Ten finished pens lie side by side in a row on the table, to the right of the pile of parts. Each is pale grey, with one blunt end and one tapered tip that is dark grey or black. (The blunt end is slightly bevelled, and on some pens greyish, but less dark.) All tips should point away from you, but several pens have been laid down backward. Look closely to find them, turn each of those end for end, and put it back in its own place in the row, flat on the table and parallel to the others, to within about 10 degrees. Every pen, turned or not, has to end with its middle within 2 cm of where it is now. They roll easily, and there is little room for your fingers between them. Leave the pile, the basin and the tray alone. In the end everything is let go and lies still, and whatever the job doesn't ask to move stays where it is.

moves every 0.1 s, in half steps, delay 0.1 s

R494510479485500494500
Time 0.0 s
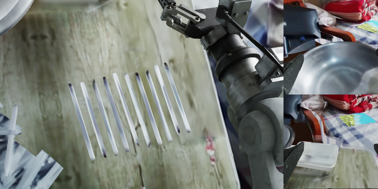C561 R586661368471529591595502530101e629650210 L484654356501525597600503498101e485650192

R487520457469498489500
R480514450467498490500e536494516
R481512454469498489500e653454567
R477516454468496487500
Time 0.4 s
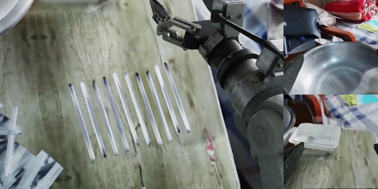C561 R584667359474552581596504528101e640645217 L484654356501525597600503498101e485650192

R480528446464494482500e703382660
R479536442460492480500e645388663
R485536443459494478500e592402653
R486530451464494480500e545424634
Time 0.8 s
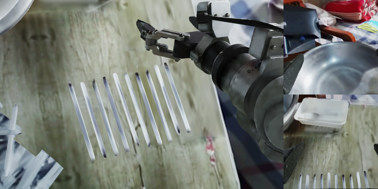C561 R581674348479575563596502529101e668629242 L484654356501525597600503498101e485650192

R484522462468494486500
R486526465468496487500
R490528469468498486500e491456598
R493528471466498486500e485456596
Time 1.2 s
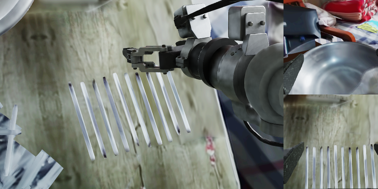C561 R578681338485590540595501532101e670619263 L484654356501525597600503498101e485650192

R495526476468498486500
R497516492483498490500
R495516494485498494500e485474546
R496522484479500492500e484470550
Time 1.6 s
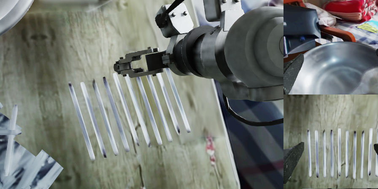C561 R576685333491597523594501533101e667614276 L484654356501525597600503498101e485650192

R499518490481500490500
R500512496489500493500
R500510498489500495500e491472531
R499512492487500495500e492464537
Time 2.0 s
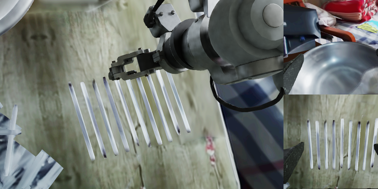C561 R575688330496599511594500533101e663610284 L484654356501525597600503498101e485650192

R502510500489500495500
R499514494487498495500
R502514496487498495500e484472532
R502510498491500495500e487468532
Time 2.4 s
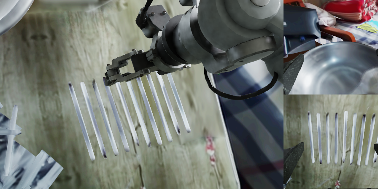C561 R575691328498600502594501534101e661606289 L484654356501525597600503498101e485650192

R504504504
hold
hold
hold
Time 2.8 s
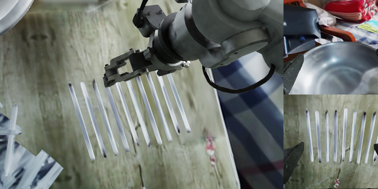C561 R576691329500600501594499533101e660603292 L484654356501525597600503498101e485650192

hold
R488524485500500500460
R479548472500500500460
R477558458498498500460e483506510
R487540471498500500460e488486517
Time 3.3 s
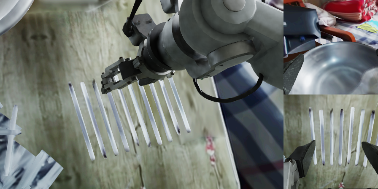C561 R571699324499600501594501533060e658605293 L484654356501525597600503498101e485650192

R494530485500498498460
R491528489500500498473
R490528481500500498488
R492524483e488482519
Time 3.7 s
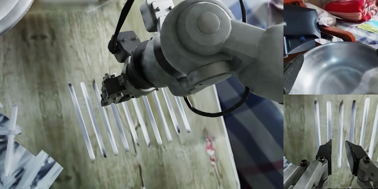C561 R570704321500600501594499533021e655604295 L484654356501525597600503498101e485650192

R494520485e491472523
R499514494
R497514494
R495512494
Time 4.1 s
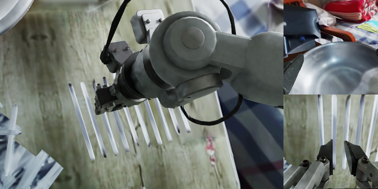C561 R568708319500600501594499533020e653602298 L484654356501525597600503498101e485650192

R497514492e493486513
R497514490e492482515
R502506498
hold
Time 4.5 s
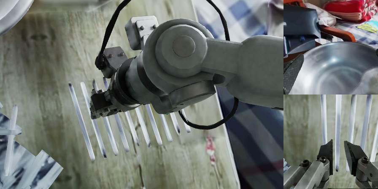C561 R567710317500600501594499533020e652601300 L484654356501525597600503498101e485650192

hold
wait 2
R500514500
R500528500
R504532496
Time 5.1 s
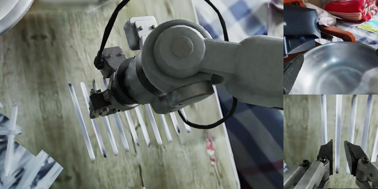C561 R567712318500600501594500534020e651601300 L484654356501525597600503498101e485650192

R504526496
R502516498e493490509
R502508500e493484513
R502502504500500500480
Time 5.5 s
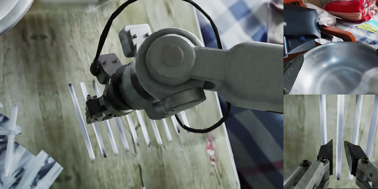C561 R567716317500600501594499534020e650602300 L484654356501525597600503498101e485650192

R500502502500500500480
R502502500500500500489
R502500498500500500494
R502492498500500500494
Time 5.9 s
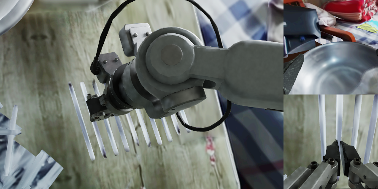C561 R567716318500600501594500533007e650600301 L484654356501525597600503498101e485650192

R502482500500500500494
R498466500500484500494e502464514
R496456502500468500494e500450520
R498470504500432500494
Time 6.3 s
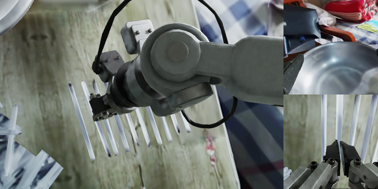C561 R567710317500600500590500544007e648593304 L484654356501525597600503498101e485650192

R500490502502400502494
R504498498500394500494
R523496509503386494494e381336568
R530498515505382491494e394378540
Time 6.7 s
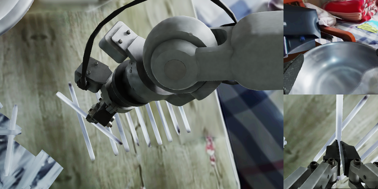C561 R564709316497600499536502593007e636574313 L484654356501525597600503498101e485650192

R525498511503384494494e402408523
R517498506502386496494
R513498509504392496494
R511500507502394498494
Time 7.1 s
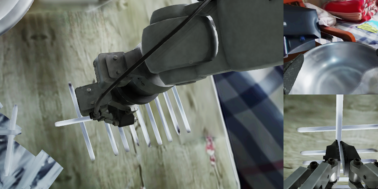C561 R566709317499600500452499588007e617557318 L484654356501525597600503498101e485650192

R509500505502394498494e460480501
R509500507502394498494e482494500
R498500498498396500494
R500500498500394500494
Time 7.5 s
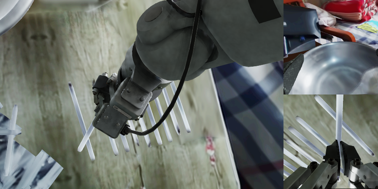C561 R566709317499600499403499525007e608552318 L484654356501525597600503498101e485650192

R502498504502394500494e490498499
R506502499500426498494e525516503
R495506493498460500494
R493506495500482500494
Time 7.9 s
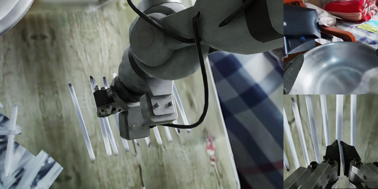C561 R567709318500600500405500468007e606552318 L484654356501525597600503498101e485650192

R498502498e514510502
Re518510502
R495502494
R495500494
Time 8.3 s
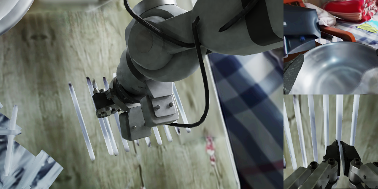C561 R567710318501600500406501467007e606553318 L484654356501525597600503498101e485650192

R496500496
R496500496
hold
hold
hold
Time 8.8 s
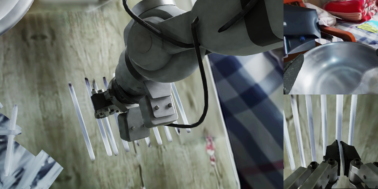C561 R567710317500600500406500467007e607554319 L484654356501525597600503498101e485650192

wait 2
R500514500
R500528500
R500530502e537548506
R502524504e551550504
R496514500
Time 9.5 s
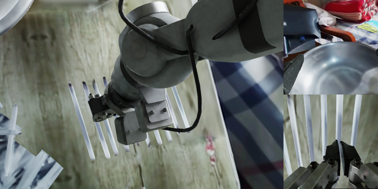C561 R567715317501600500406501466007e610560319 L484654356501525597600503498101e485650192

R494506503
R499502506500500502514e528518499
R500502504500500502514e534522498
R500502500500502500511
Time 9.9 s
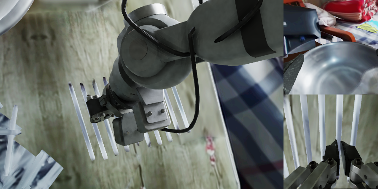C561 R567716317500600500406500466017e614564319 L484654356501525597600503498101e485650192

hold
R498486502
R503472506
R526472513e549488492
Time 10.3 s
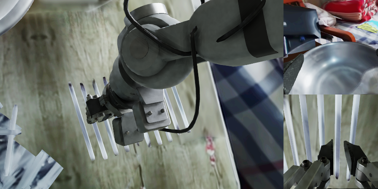C561 R567713317500600500406500466019e618563319 L484654356501525597600503498101e485650192

R544480519e563494489
R546488519
R536492514
R532496513
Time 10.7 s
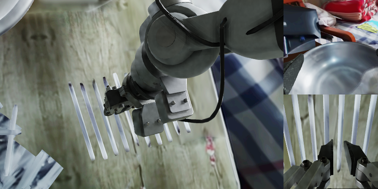C561 R575710321500600500406500466019e625561317 L484654356501525597600503498101e485650192

R527498511
R523498509
R521498510
R517498508
